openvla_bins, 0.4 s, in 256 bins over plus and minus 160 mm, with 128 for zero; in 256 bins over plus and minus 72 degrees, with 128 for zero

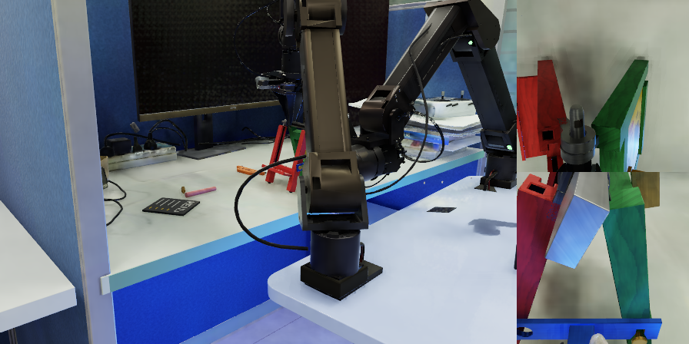R 128 -16 855, -49 5 87, 84 -24 49, 11. L 74 -117 909, -5 94 32, 85 -13 51, 11. Camera 267, 0 -97 -26

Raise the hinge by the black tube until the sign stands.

129 130 128 125 127 133 0 128 128 128 128 128 128 0
